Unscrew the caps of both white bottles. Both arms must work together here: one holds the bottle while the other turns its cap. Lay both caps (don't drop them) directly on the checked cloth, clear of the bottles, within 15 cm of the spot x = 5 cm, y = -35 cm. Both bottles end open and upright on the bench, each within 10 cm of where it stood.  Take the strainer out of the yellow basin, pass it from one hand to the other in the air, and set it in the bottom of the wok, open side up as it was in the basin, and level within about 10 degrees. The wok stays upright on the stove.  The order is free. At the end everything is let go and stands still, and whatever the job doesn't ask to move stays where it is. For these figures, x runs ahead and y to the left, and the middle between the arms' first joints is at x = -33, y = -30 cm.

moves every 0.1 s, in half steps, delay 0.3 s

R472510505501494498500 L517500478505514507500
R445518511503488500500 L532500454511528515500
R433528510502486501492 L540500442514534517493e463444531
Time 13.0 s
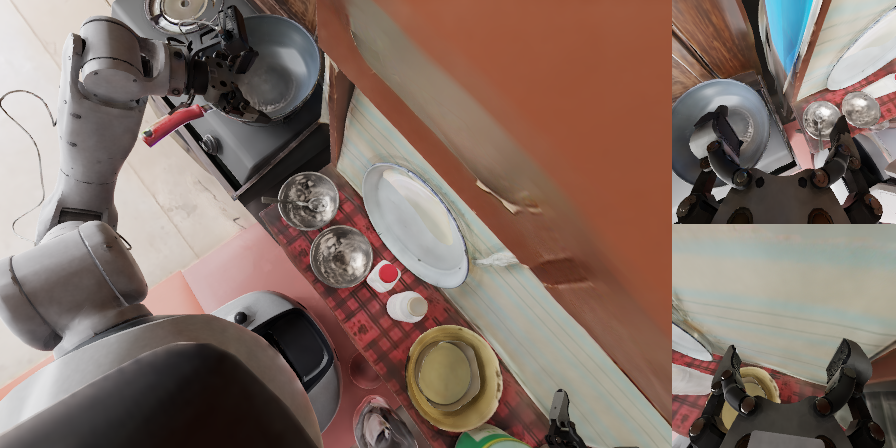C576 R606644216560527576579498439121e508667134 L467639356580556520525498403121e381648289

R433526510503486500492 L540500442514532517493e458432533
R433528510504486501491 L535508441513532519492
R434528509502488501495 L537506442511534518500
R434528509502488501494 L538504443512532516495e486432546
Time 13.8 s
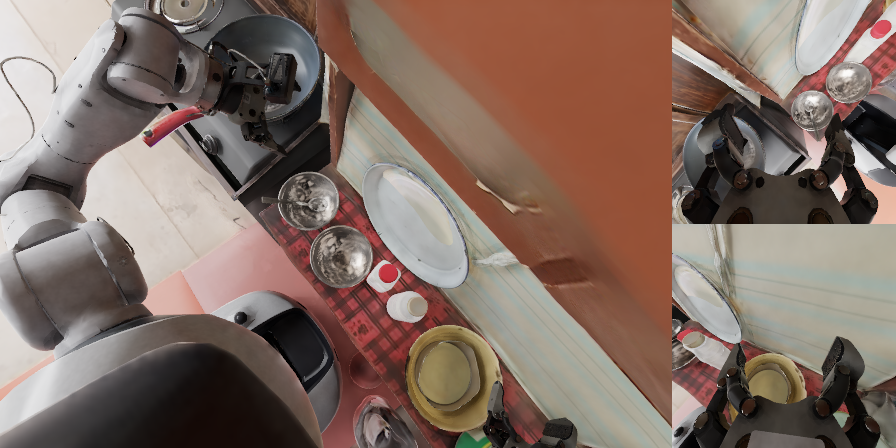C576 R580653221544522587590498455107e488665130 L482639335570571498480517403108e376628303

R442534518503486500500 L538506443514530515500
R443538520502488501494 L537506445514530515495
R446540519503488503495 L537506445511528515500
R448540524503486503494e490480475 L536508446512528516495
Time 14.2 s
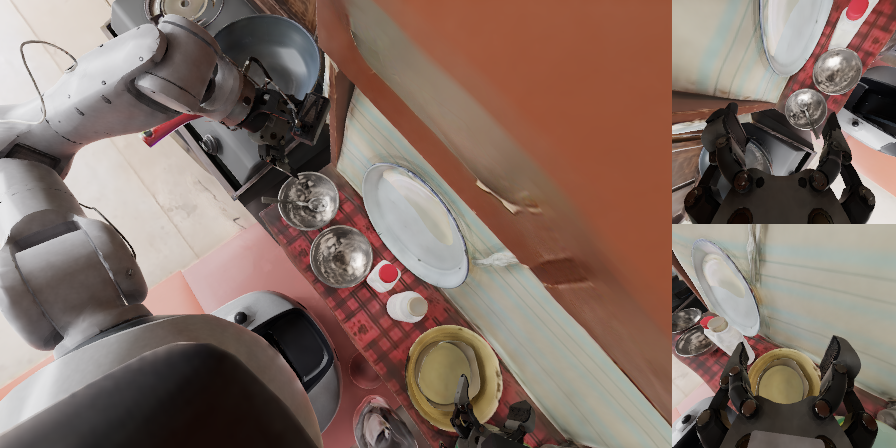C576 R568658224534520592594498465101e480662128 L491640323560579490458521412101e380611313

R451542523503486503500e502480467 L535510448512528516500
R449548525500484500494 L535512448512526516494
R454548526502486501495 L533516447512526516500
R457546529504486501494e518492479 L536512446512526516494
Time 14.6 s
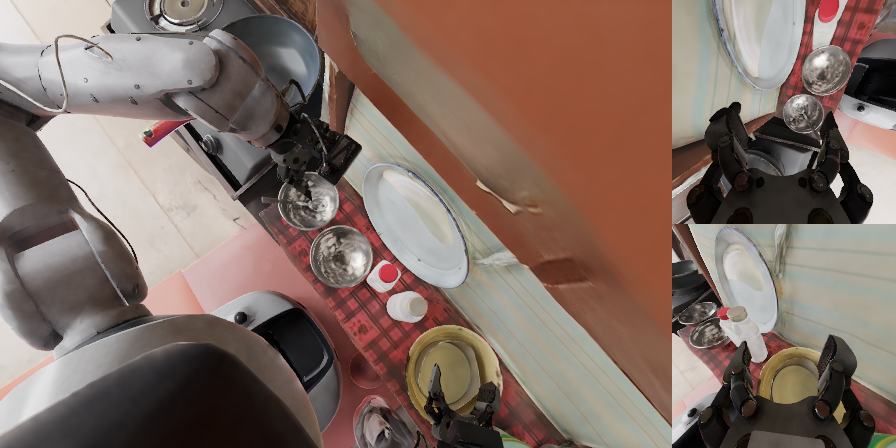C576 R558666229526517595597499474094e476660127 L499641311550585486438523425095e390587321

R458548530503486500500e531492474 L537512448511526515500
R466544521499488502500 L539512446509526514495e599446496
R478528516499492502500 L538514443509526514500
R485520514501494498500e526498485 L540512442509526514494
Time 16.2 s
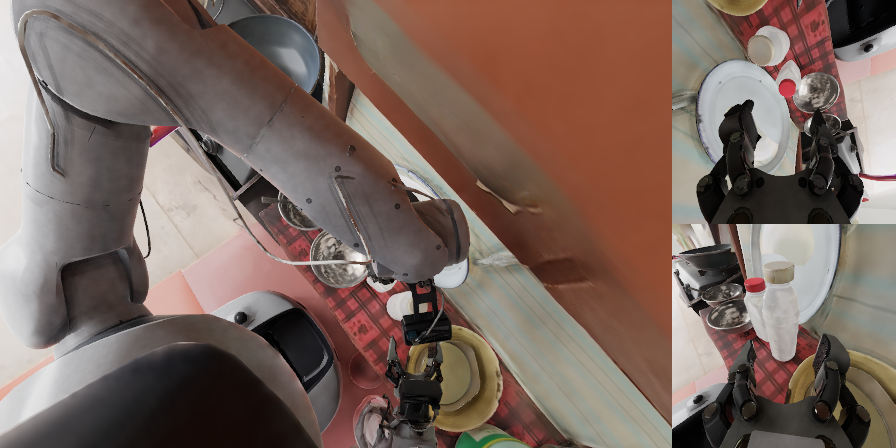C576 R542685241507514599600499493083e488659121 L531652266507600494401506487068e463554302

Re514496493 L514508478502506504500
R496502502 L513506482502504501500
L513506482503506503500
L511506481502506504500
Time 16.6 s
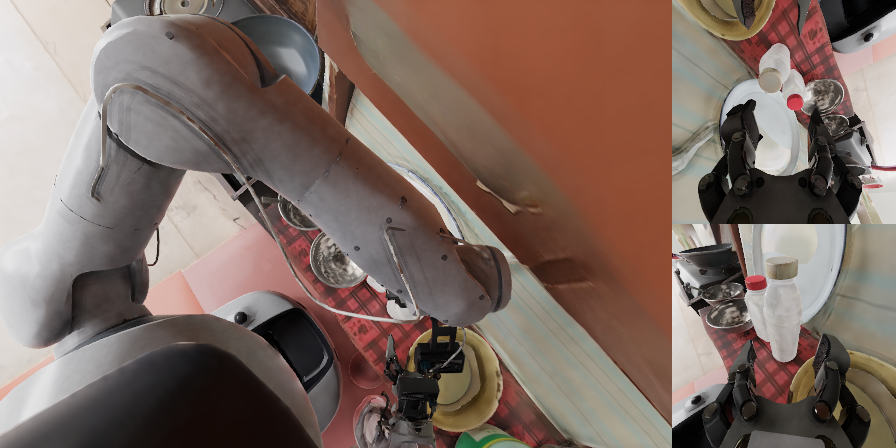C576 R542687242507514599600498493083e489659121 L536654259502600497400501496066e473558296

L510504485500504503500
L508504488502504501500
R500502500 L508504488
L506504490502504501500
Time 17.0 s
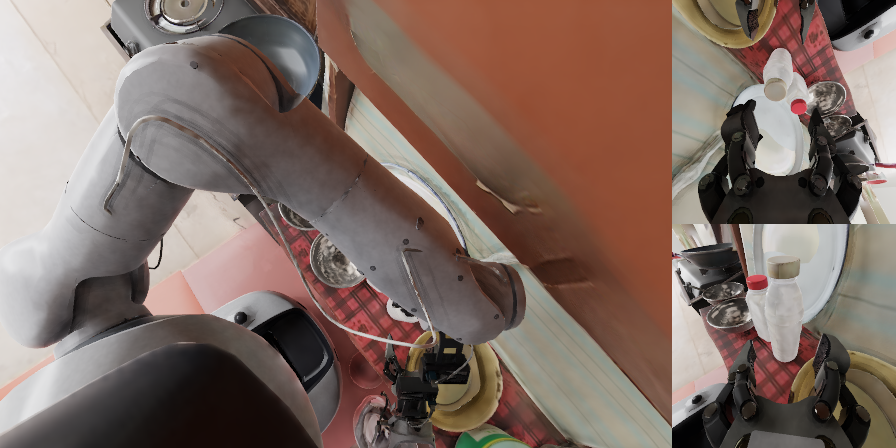C576 R541687242507514599600499494083e489659120 L538655256500600498400500499066e476559292

L506502490
R499500502 L506502490500504503500
R499500502500498500500 L504502493e508512499
Re510500498 L502502494
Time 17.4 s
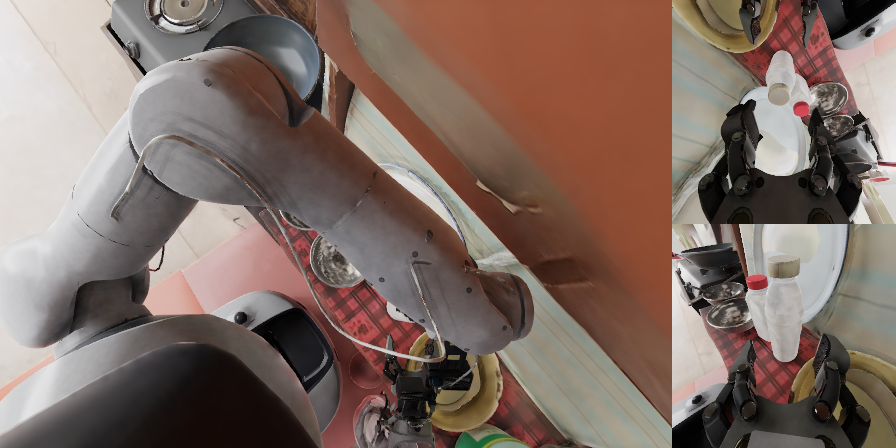C576 R541687242507514599600499494083e489659120 L540656254499600499400499501066e478560290

L500500494
hold
hold
hold
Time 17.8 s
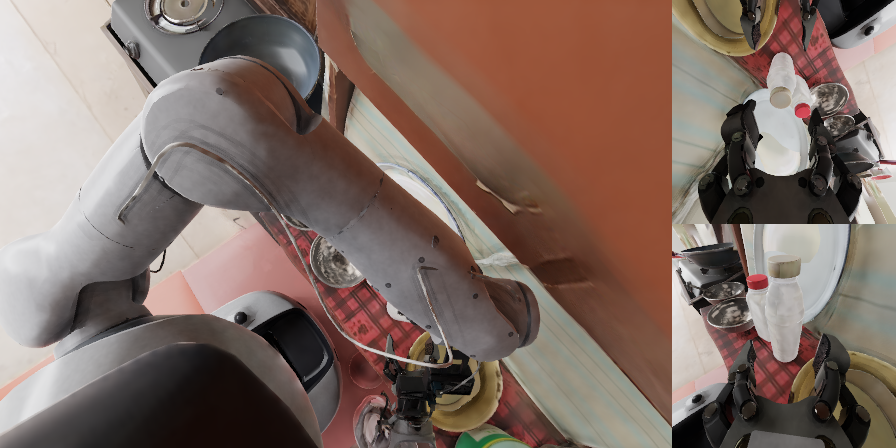C576 R541687242506514599600498494083e490659120 L540656253498600499400498503066e479562290

R500504524 L505516504
R502506547 L506530508
R504506559 L505540507
R503504561 L503540505
R503504561 L502542504
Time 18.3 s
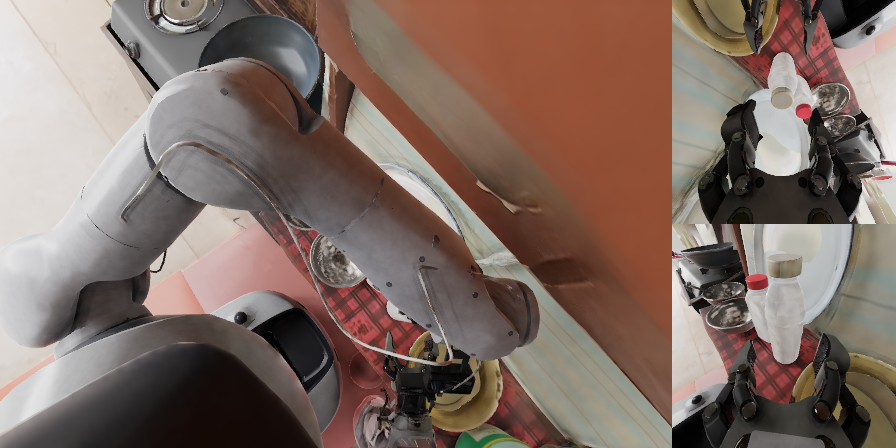C576 R541688246506514599600499495083e491661123 L541659254498600499400498503066e480563290

R503504561 L502542504
R503502537502500501460 L499526502500500500460
R499500513502500501460 L498510499500500500460
R500502500500500500460 L498502499500500500460
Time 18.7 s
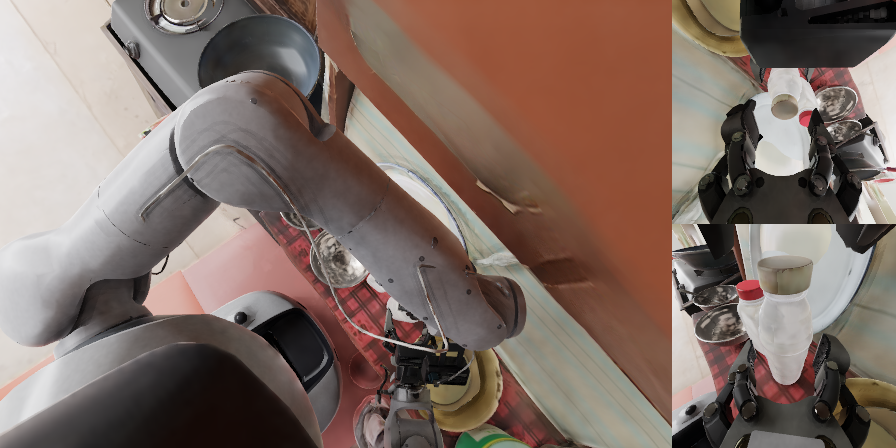C576 R542689258506514599600499494083e493666131 L542666255498600499400498503066e482568291

R500502500500500500460 L498502499500500500461
R500502500498500499460 L498502499500500500461
R500502500498500499460 L498502499500500500461
R500502500498500499460
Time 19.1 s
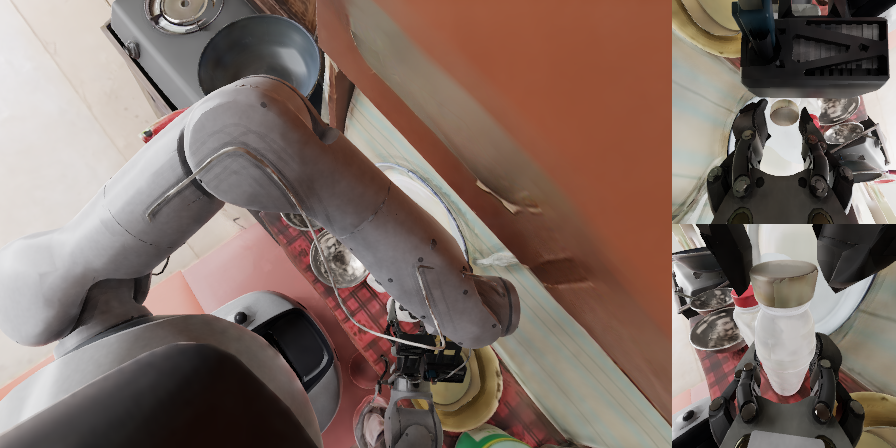C576 R542689260506513599600499494065e494668134 L542667255498600499400498503039e483569292

L500500500500464500490
L500500500500428500490
L500500500502420501490
L500500500502420501490
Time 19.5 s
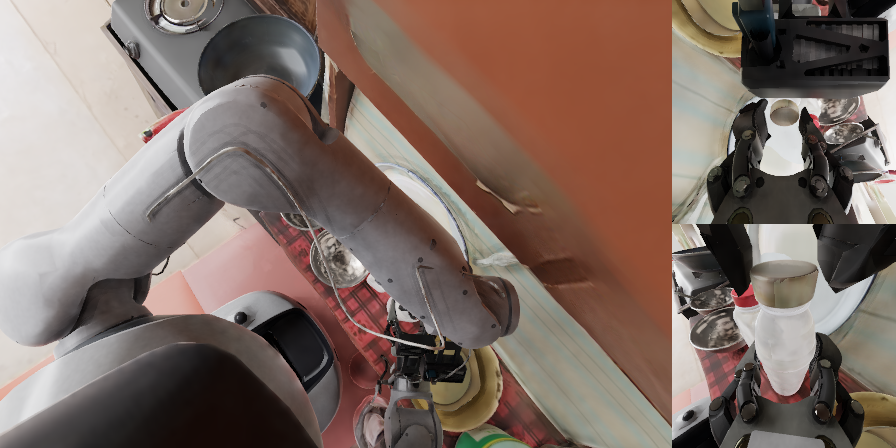C576 R542689260506513599600499494065e494668134 L542668255499600499400499491039e483568291

L500500500500418500490e500506506
L500500500500418500490e499512513
L500500500499418502490
L500500500499420502490
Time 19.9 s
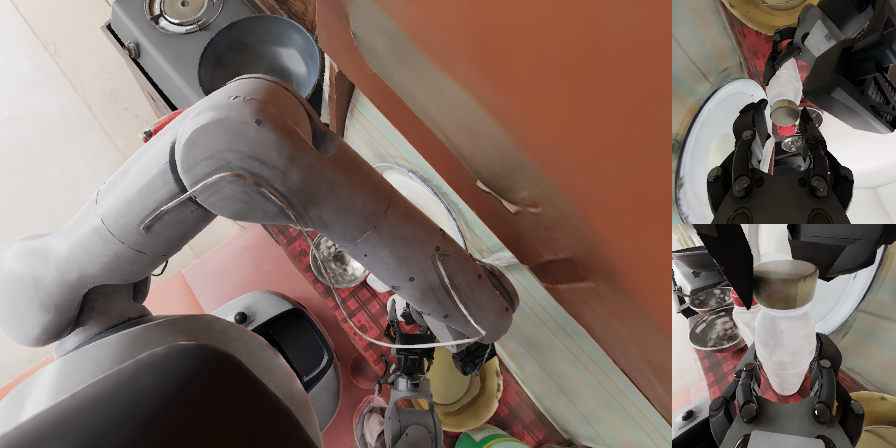C576 R542689260506513599600499494065e494668134 L542668255499600499425499434039e483566289

L500502500498420499490
L502502501498418499490
L502488501500454500490
L502476501500492500490
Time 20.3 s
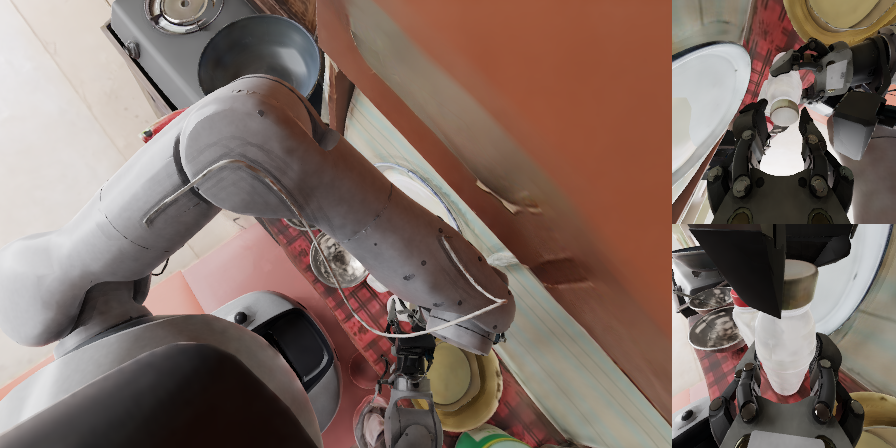C576 R542689260506514599600498494065e494668134 L542668255500600499478499403039e482567290

L502458501
L502446501
L500446497
L495454493
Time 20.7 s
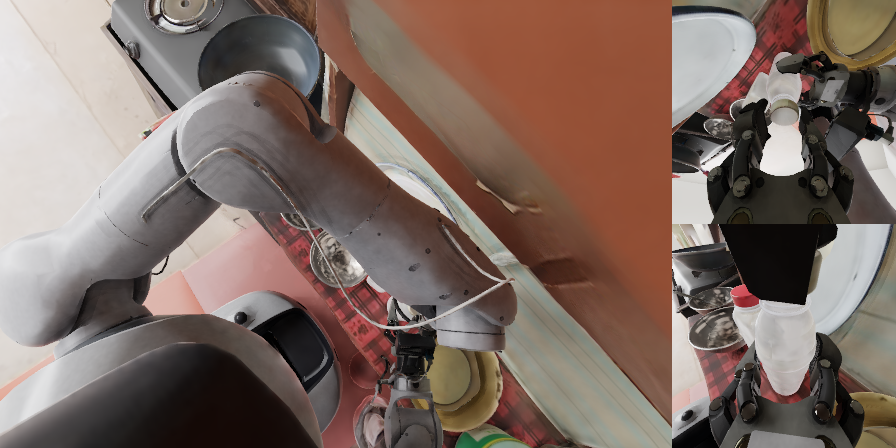C576 R542689260506514599600498494065e494668134 L542664256500600499497499400039e481566291

L494462492e486486507
L495468496e488490508
L498474496
L497478497
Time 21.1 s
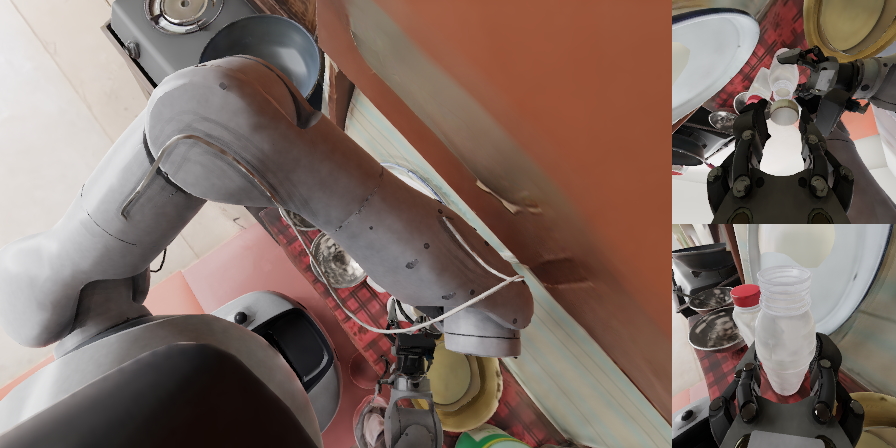C576 R542689260506514599600498494065e494668134 L541655255500600499497499400039e479562291

L497482497
L497484497
L497484497
L498486499
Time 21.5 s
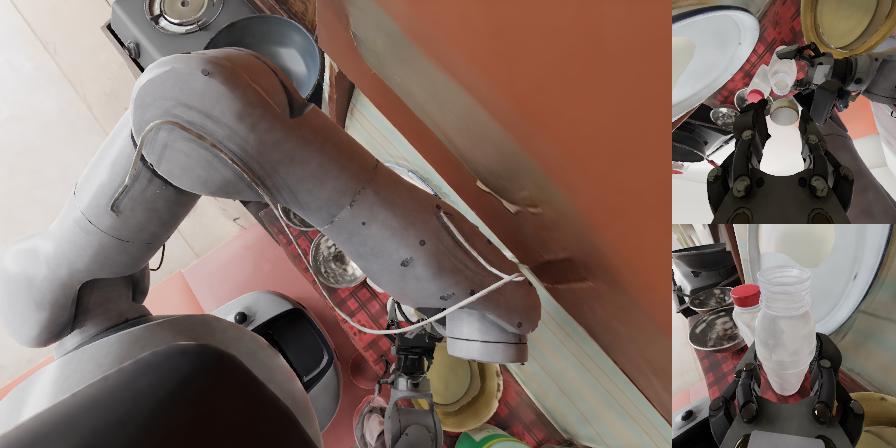C576 R542689260506514599600498494065e494668134 L540651254501600499497499400039e477560292

L498486499
L500488497
L500490497
L500494500
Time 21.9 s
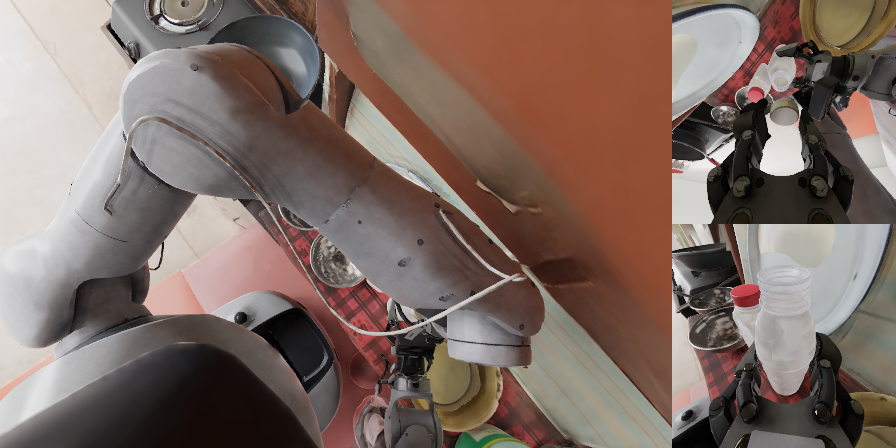C576 R542689260506514599600498494065e494668134 L540649254501600499497499400039e476559292

L500496500
hold
hold
hold
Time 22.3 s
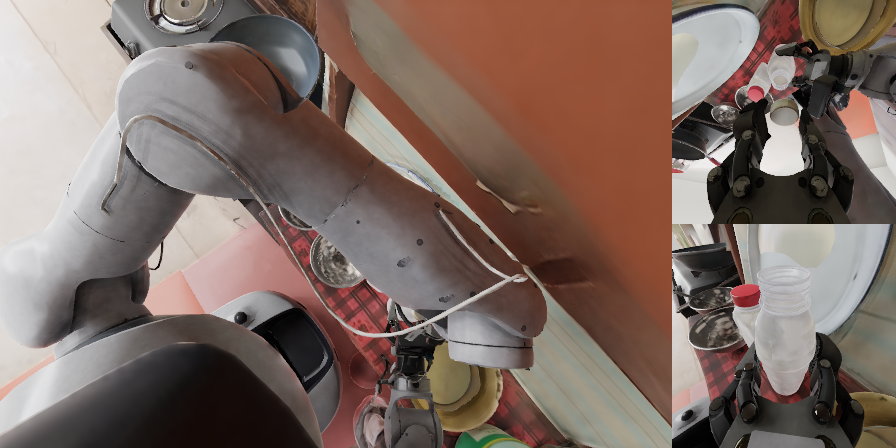C576 R542689260506514599600498494065e494668134 L540648254501600499497499400039e476559292

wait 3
R504494501 L500500500500542500490
R510486501 L500500500500584500490
R526488501 L500500503500596500490
R540488503 L502500501500596500490
R551488502 L502502501500594500490
R551488502 L500502500500596500490
R537492503 L483522498500562500490
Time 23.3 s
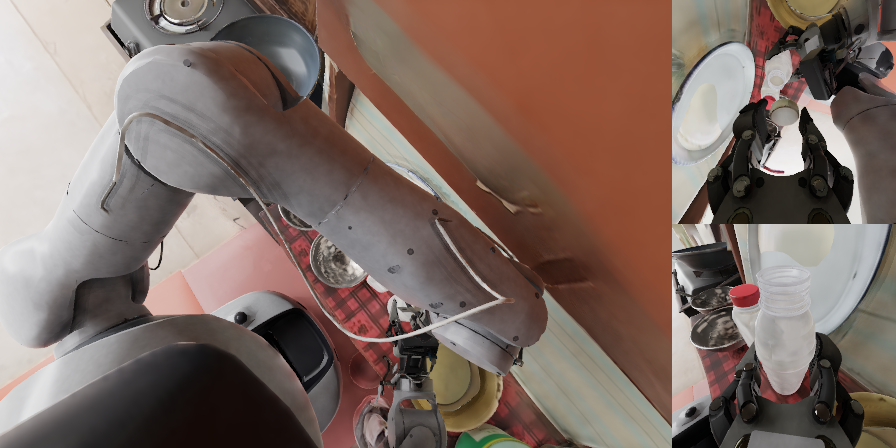C576 R545689260504515599600500496065e496668134 L540648253499600498433498425039e476559292

R524496503 L463542497500526500490
R513500501 L450552496499520502490
R510502501 L449552501499518502490
R507502501501502498516 L449552501499518502490e493506518
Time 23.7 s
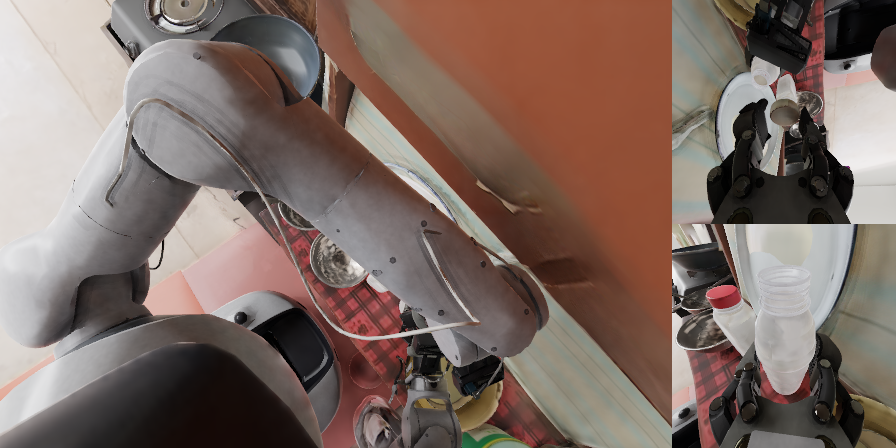C576 R550689260505514599600499495065e499669136 L536651253499600499407499464039e476561295

R507502501500502500516 L450554499500520503490e495508515
R507502501498502499513 L449552501500520503490
R506492502 L448552499499518502490
R504486477 L449552501499518502490
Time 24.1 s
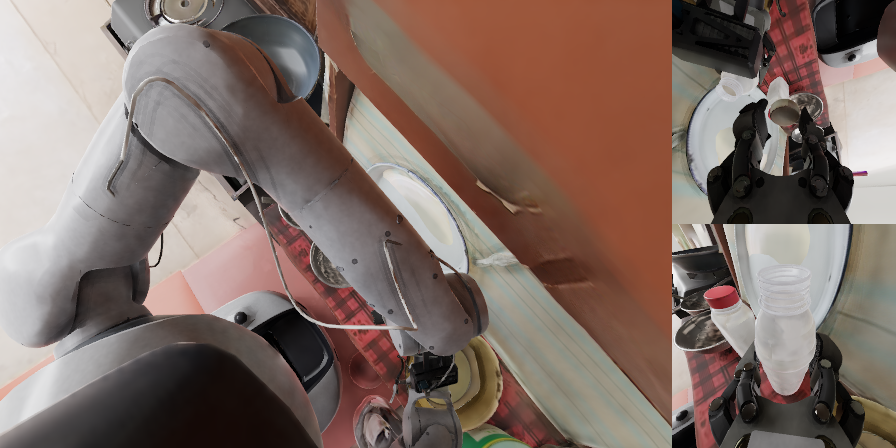C576 R551690260505514599600500495077e500669136 L527661253499600499402499478039e474563299

R502484449 L449554498500520503490
R499490433 L454560498500516503490
R497492434498502499500 L459566499499514502490
R496490438 L469572499499510502490
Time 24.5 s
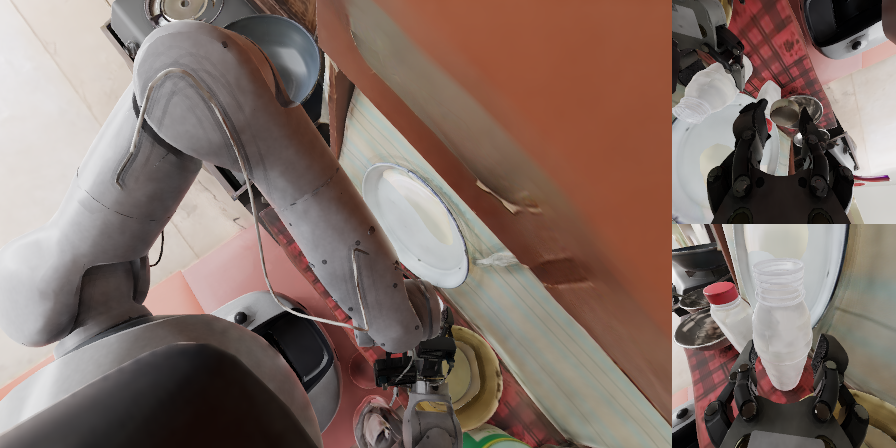C576 R551689255505514599600499495079e499667133 L517671253499600500400499492039e474567302

R494490442497502500500e495462445 L474574499499506504490
R497494458e501470459 L481556497
R496496468 L490556499
R498494472498502499500 L496568499
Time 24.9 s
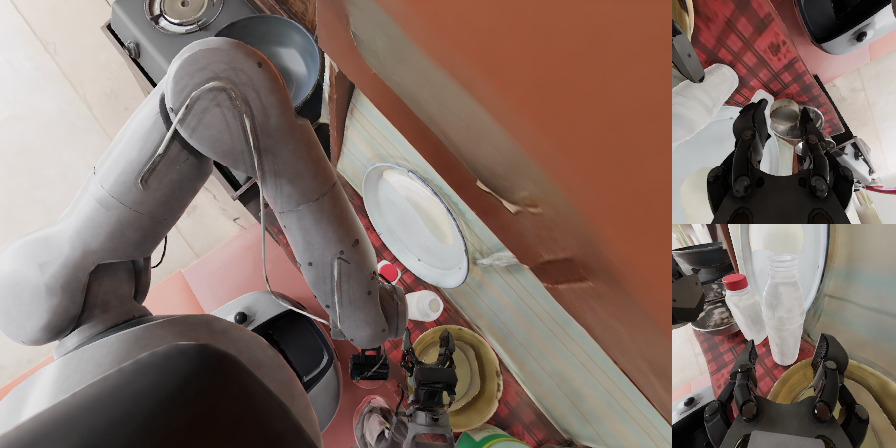C576 R550688243507515599600499493079e496662123 L512684253499600499400499500039e476573304

R498492475 L491570498
R500492476 L493570496
R500492476500502500500 L496574499
R498494477 L494568500
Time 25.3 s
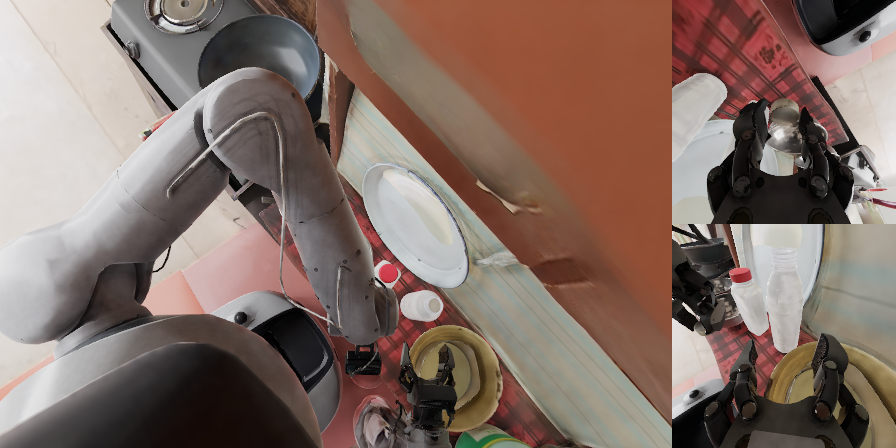C576 R549688236507517598600499493079e495657117 L511696253498600499400498500039e480582303

R498494477 L494558498
R498494475498502499500e500476476 L497552497e523516467
R498492477e501476477 L494538498e523500464
R496492480 L498524506
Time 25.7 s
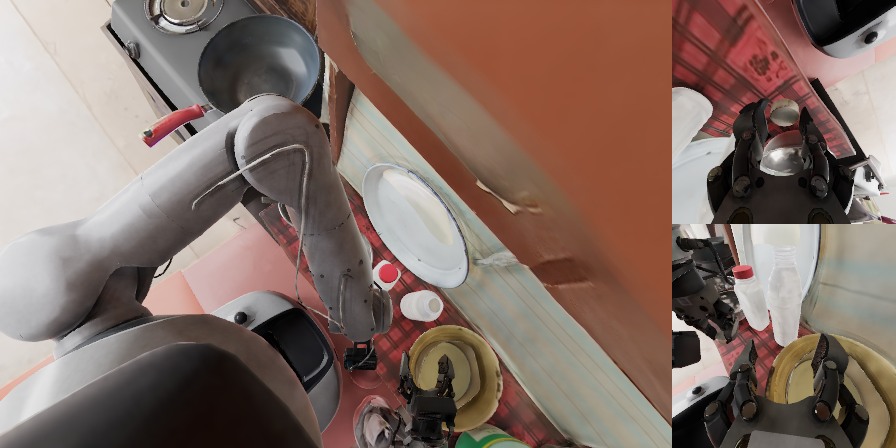C576 R549688232508517598600499492079e493654114 L511709253498600499400498500039e484589300

R499494486 L502514504
R501494490 L500510500
R501494496 L497506497500502500515e509490481
R503494500 L497504497500502500515e507488482
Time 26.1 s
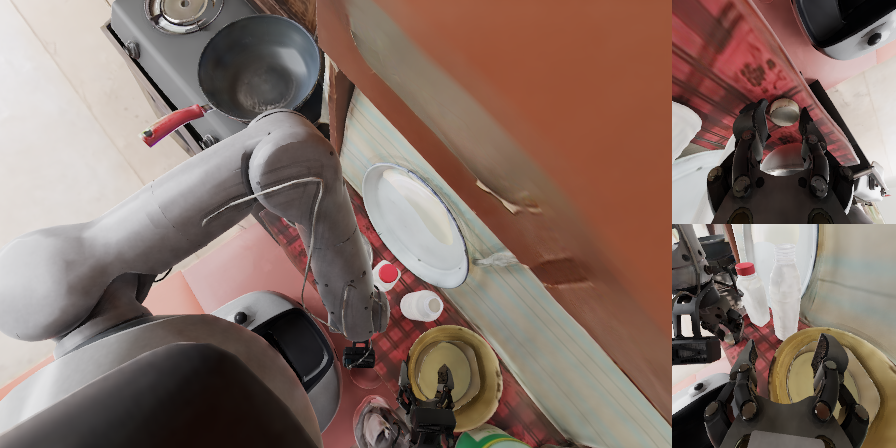C576 R548687227509518598600499491079e493650111 L511714253498600499400498500039e487591296

R502494501 L500502503501502498513
R502494501
R503494503
R503494503
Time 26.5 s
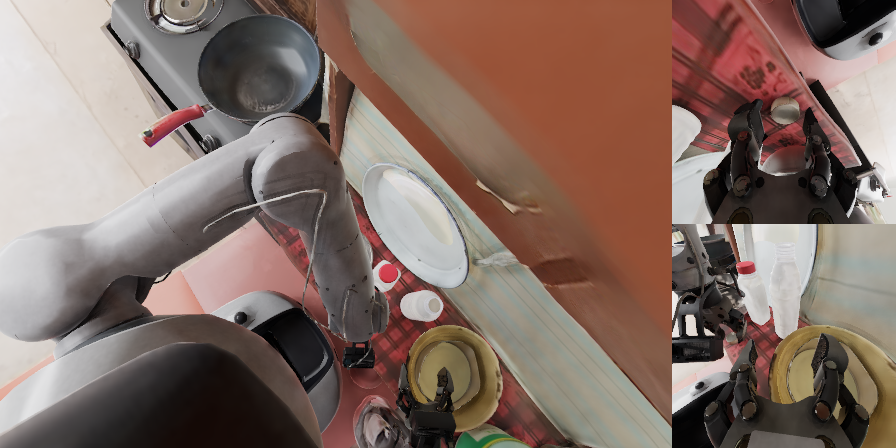C576 R548687227509518598600499491079e492650110 L511715252499600499400499501053e488590294

R502494501
R502496501 L498484499
L498472499
L504468501
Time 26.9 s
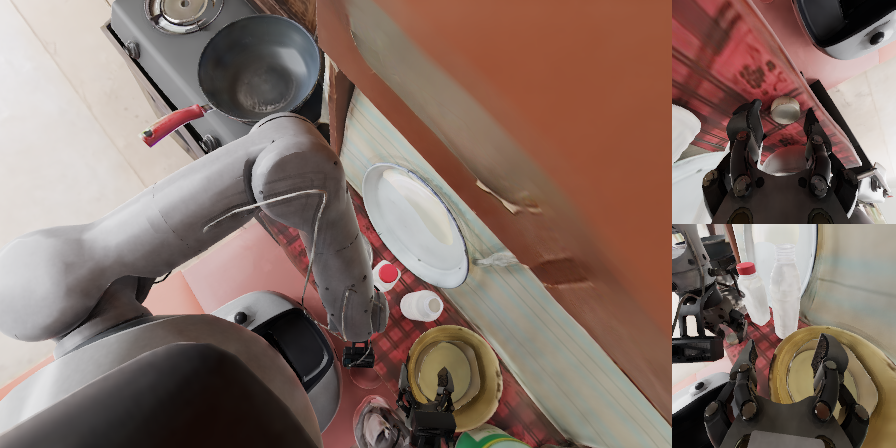C576 R548687227509518598600499491079e492650110 L511715253499600499400499501053e488589294

L503472503
L503478503e498474493
L503482500e501478490
L502486501
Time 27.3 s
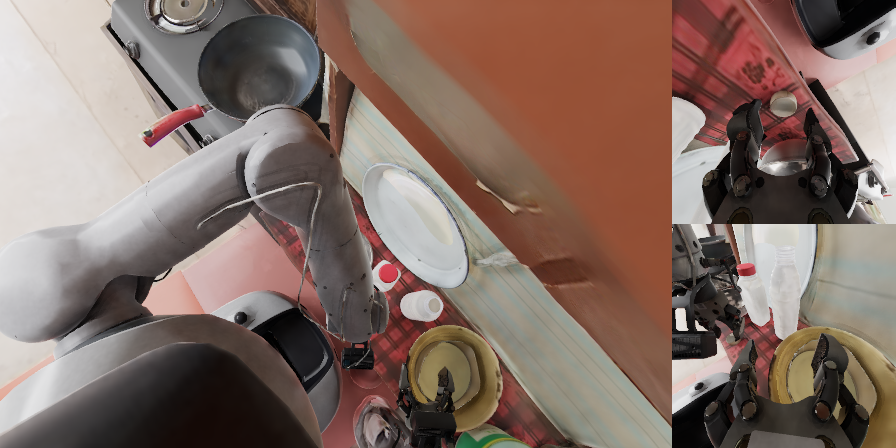C576 R548687227509518598600499491079e492650110 L510710252498600499400498501053e487586295

L502488501
L503486500
L503486500
L503488500
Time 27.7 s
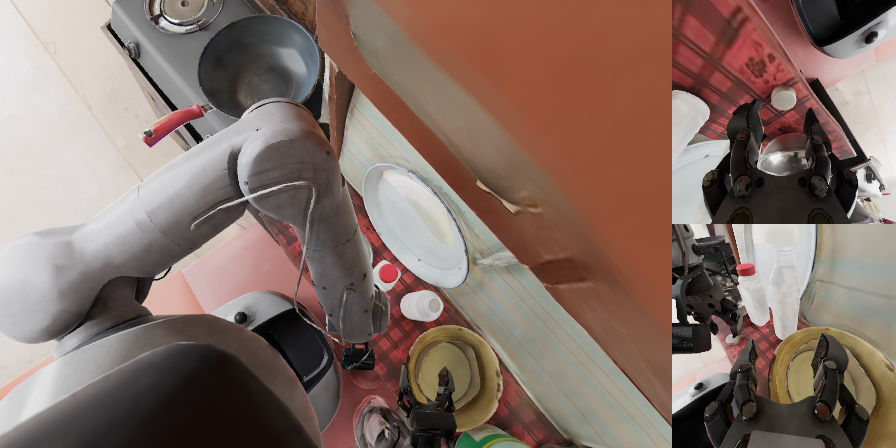C576 R548686227509518598600499491079e492650110 L510707253498600499400498501053e486583294

L503492500
L502496501
hold
hold
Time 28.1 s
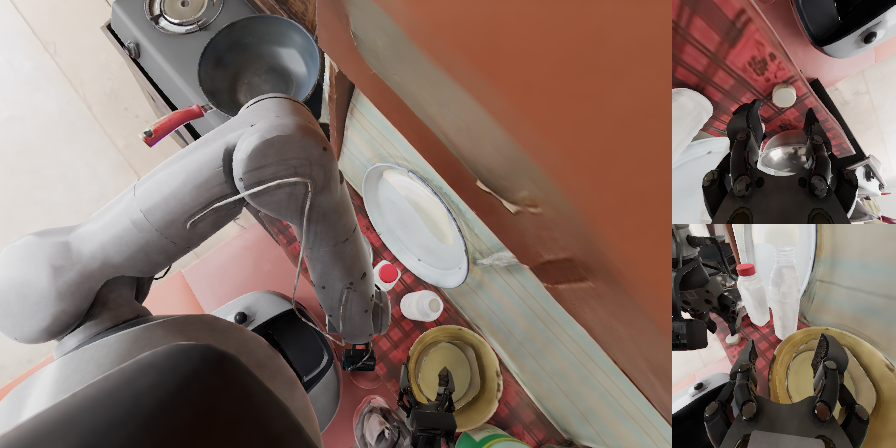C576 R548686227509518598600499491079e492650110 L510706252499600499400499501053e486581294

L502468501
L500438500
L506430500
R483496507500504500500 L506432500
R464492514500508500500 L503428500
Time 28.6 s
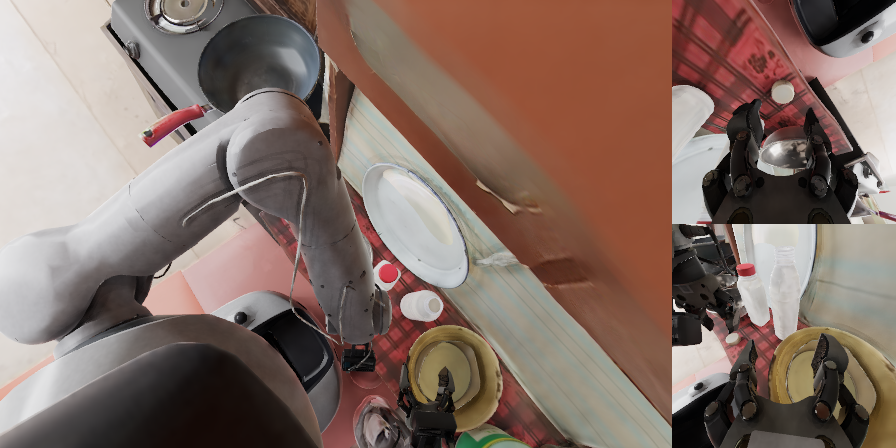C576 R548686227509518598600499491079e492650110 L510700253498600499400498501053e484577295

R454494516500508503500 L503432500
R455496519503510503500 L507432504
R455498524502510501500 L510430506e466464515
R463498518503506503500 L510446506e473476513
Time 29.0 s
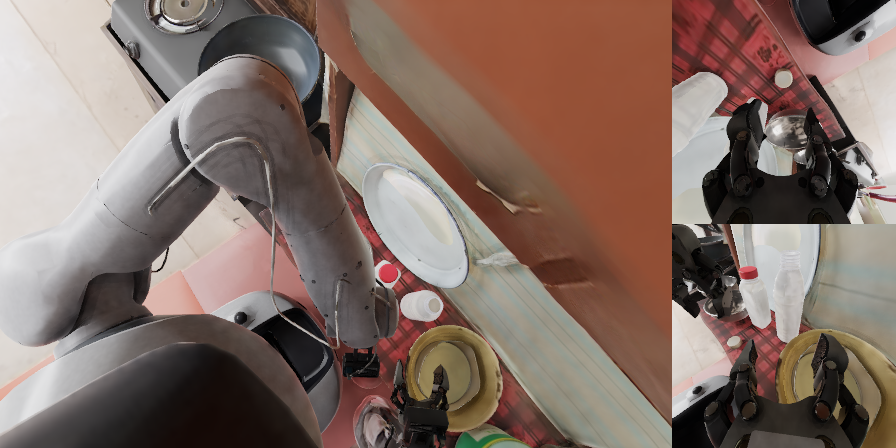C576 R543685229513518598599498487079e487649110 L510686252498600499400498501053e478567297

R465500525503508503500 L515452510
R463504534502510501500 L520450520
R458506543503508503500 L536456531
R464510545503508503500 L541468538501500498500
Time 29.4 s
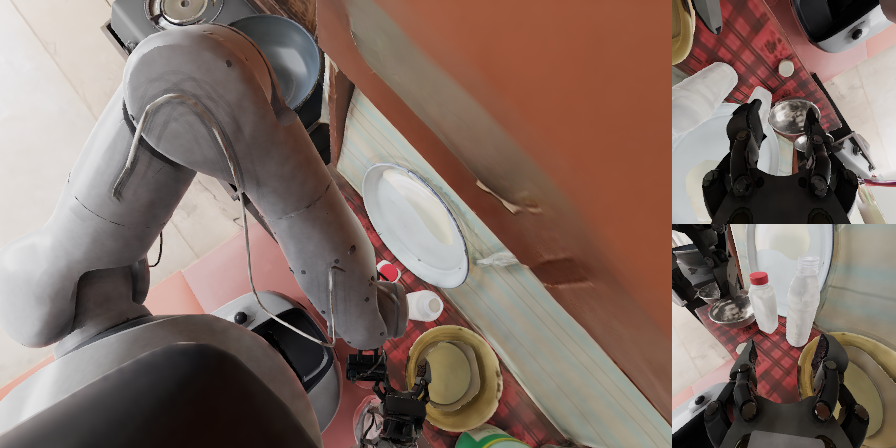C576 R536685234520516597598497480079e480649113 L511674254497600499400497502053e473561299

R471514552502508501500 L546482542500500500506
R476518556502508501500 L547492546498500499506
R481520555504506501500 L537498540498500499505
R486520549503504503500 L528500529
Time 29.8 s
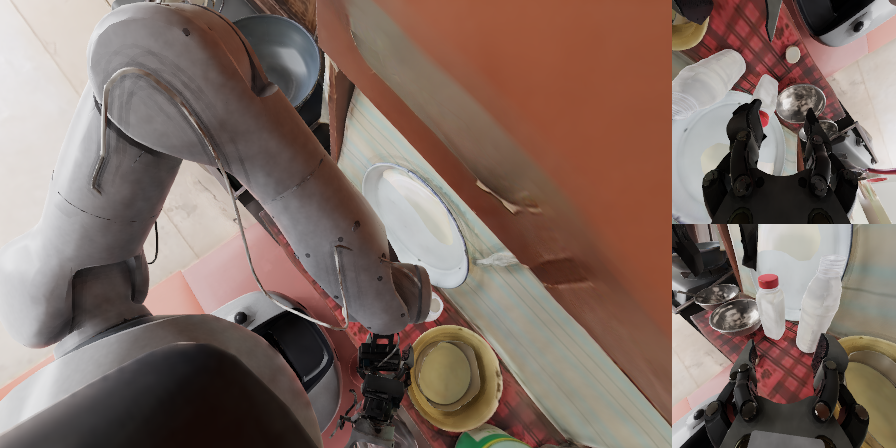C576 R529687243525515595597498475079e474653119 L519667261498600500400498503056e469559300

R493516542502504501500 L521500521
R496510523 L511502512
R497510519 L506502508
R499510520 L505502507
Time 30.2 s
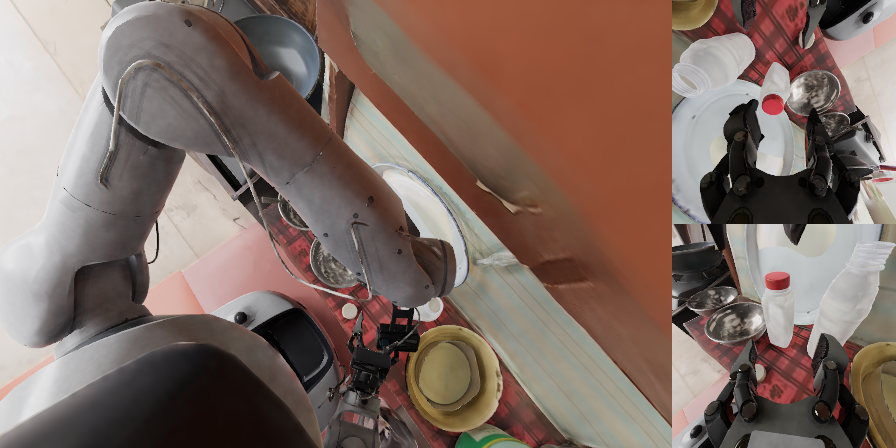C576 R526691253529514595596499471079e472658126 L525666268498600499400498503060e469561302

R497510521500502500500 L506502508
R497508516 L503502505
R497506513 L503502505
R498506511 L502502504
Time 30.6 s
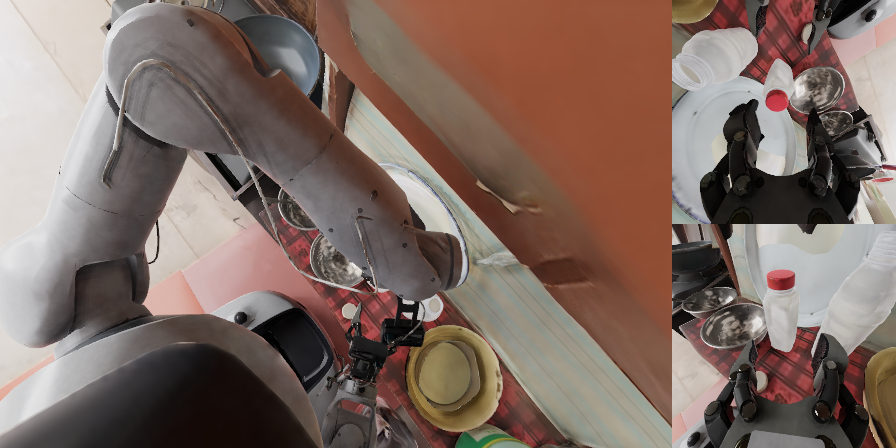C576 R526692256530514594595498470079e472660129 L526666269498600499400498503060e469561303

R498508511500502500500 L502502504e502494491
R498506511 L502502504e504492490
R498504511 L505500507
R499504507 L505500504
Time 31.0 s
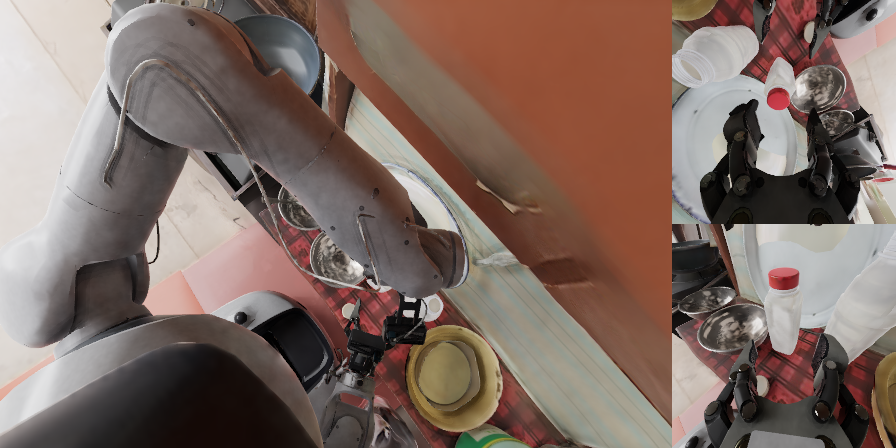C576 R526694258530514594595498469079e472661132 L526666269498600499400498503060e470561303

R499504504
hold
hold
hold
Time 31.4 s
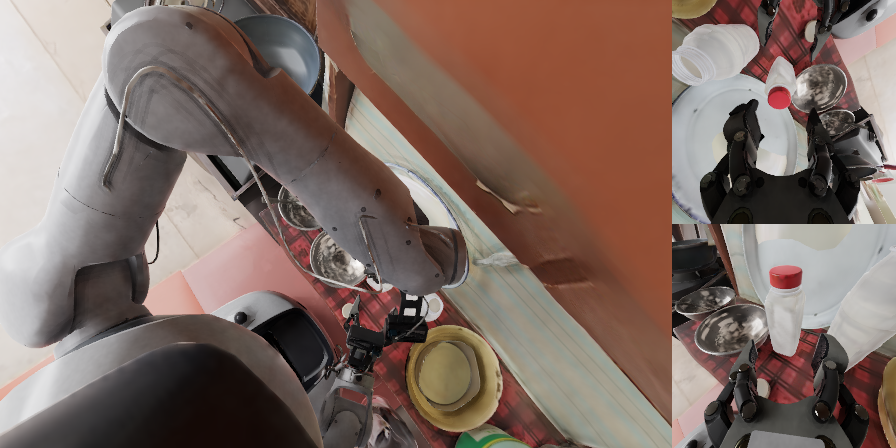C576 R525694260531514594595498469079e472662133 L527666270498600499400498503060e470561302

hold
R507502522 L505516504
R515504544 L509530508
R518504555 L508540507
R518504555 L506540505
R518504555 L503540503
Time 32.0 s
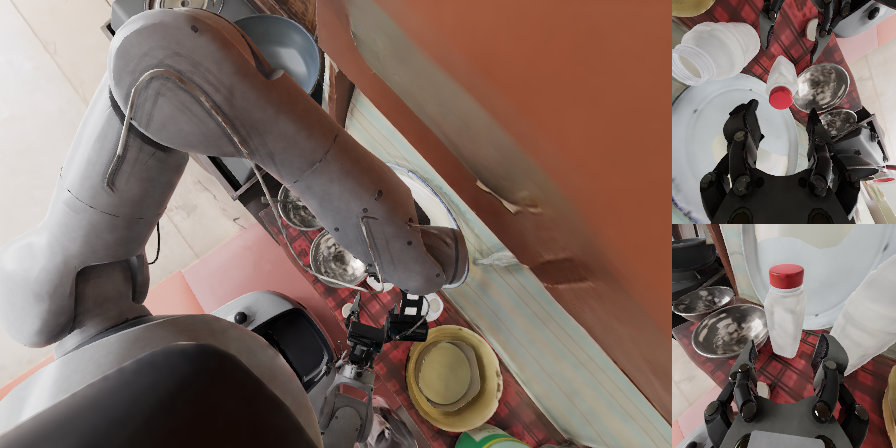C576 R527695264531514594595498469079e473664137 L528669271498600499400498503060e471562302

R516504551 L502536501
R512502535 L500526500e514508491
R505500515500502500460 L501512498500500500460e509498489
R500502503500502500460 L502502501503500500460
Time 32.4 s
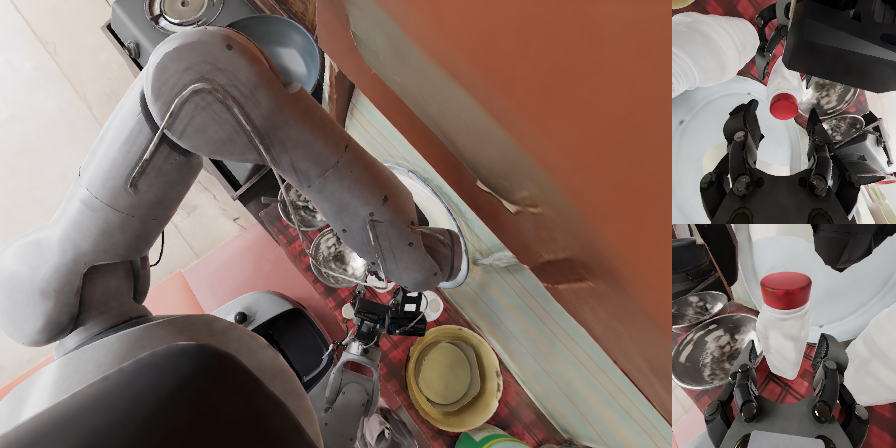C576 R530696275531514594595499469079e475668145 L529676272498600499400498503060e474567302

R499502502499500502460 L502498501501500498460
R498502499499500502460 L502498501500500500460
R498502499500500500460 L503498500500500500460
R498502499500500500460 L503498500500498500460
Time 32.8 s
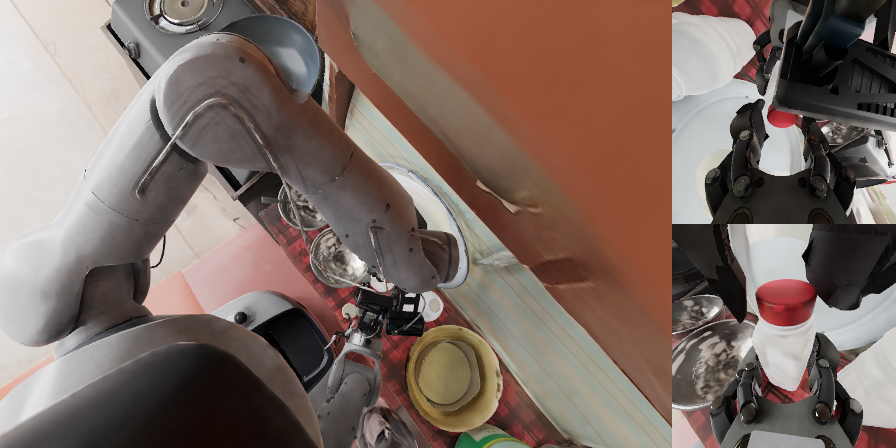C576 R531696277532513594595498468060e476669149 L529678272498600500400498503046e475567301

R498502499499500502460
L503500500498464499490
L502498501500428500490
L502498501503418500490
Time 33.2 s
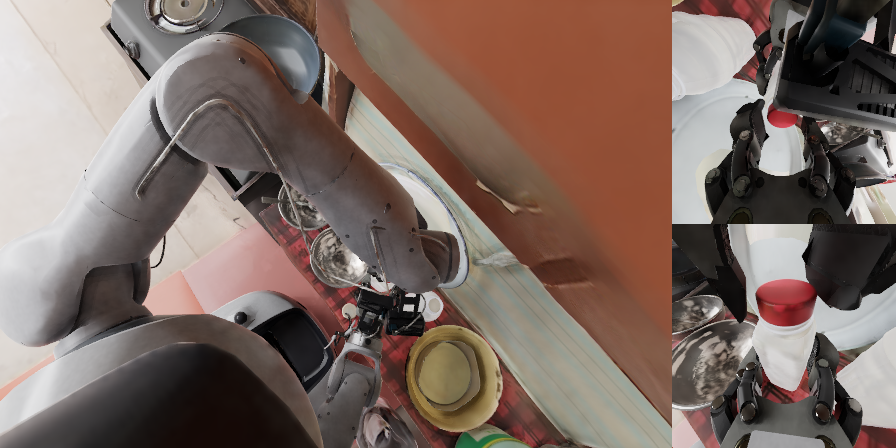C576 R531696277532514594595499468059e476669149 L529678272497600500400498503046e475567301

L502498501501418498490
L502498501500418500490e496506510
L503498500500418500490e496514517
L504500498498418499490
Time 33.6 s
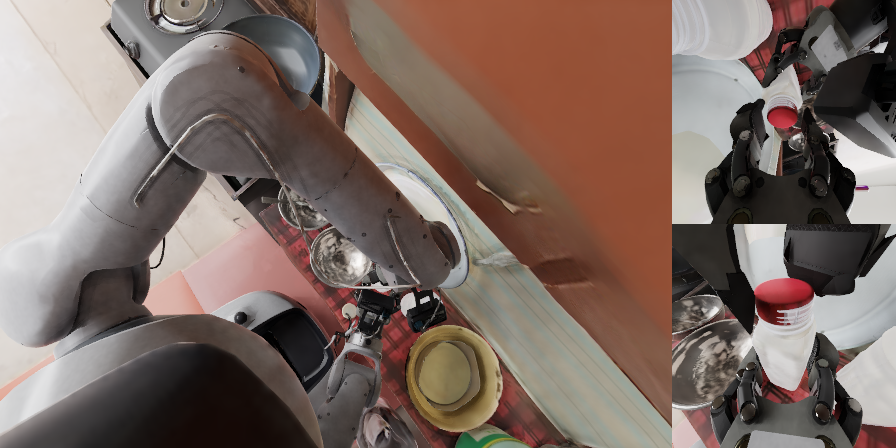C576 R531696277532514594595499468059e476669149 L529678272499600499415498447046e476565299

L504500498498418499490
L504498498498418499490
L506498500500418497490
L506488500500454497490
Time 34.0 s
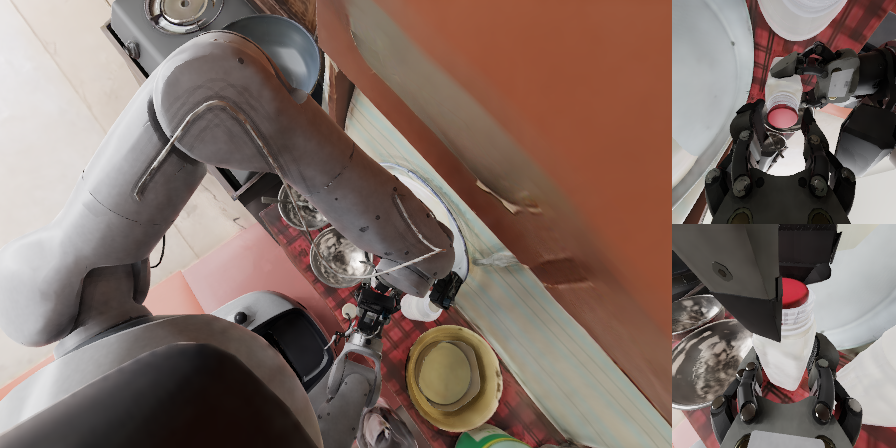C576 R531696277532514594595499468059e476669149 L529678273499600498463498407046e475567302

L507476501498490499490
L509480505
L510480504
L509480502
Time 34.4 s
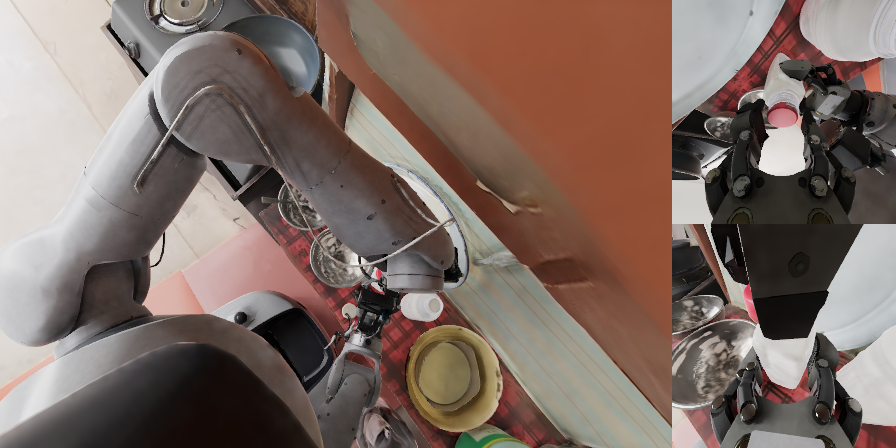C576 R531696276532514594595499468059e476669148 L528676272499600498497498400046e474568303

L506480502
L503484503
L502486501
L501488498
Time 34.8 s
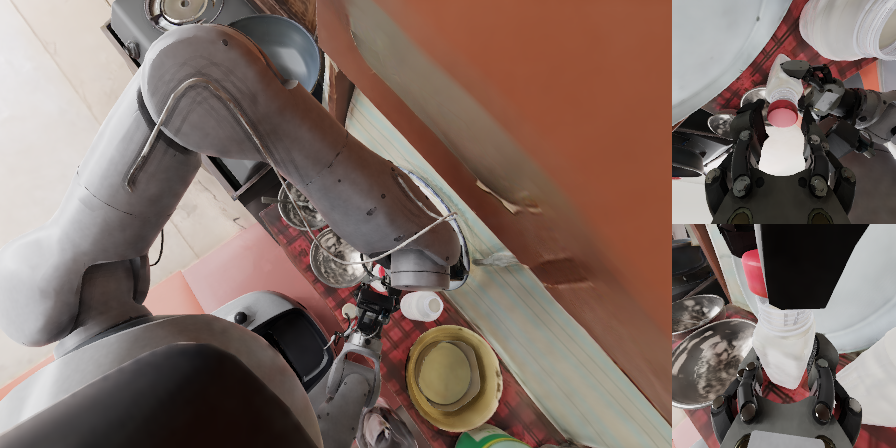C576 R530696277531514594595499468058e476669149 L529673272500600498497498400046e473566303

L500488497
L498488499
L498494499
L497498497
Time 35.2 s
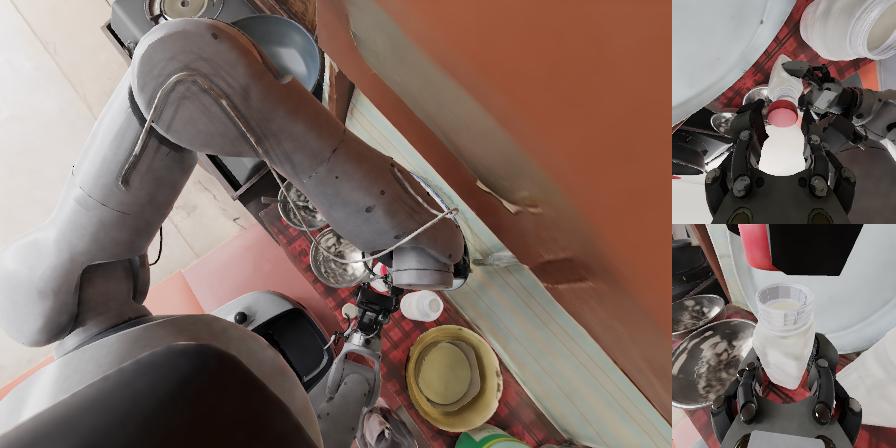C576 R530696277531514594595499468058e476669149 L530670273500600498497498400046e472565303

L497500497
L497500497
L497500497
L497500497
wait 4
R502500501500500500525 L498500499500516500490
R502500501500500500525 L500500500500532500490
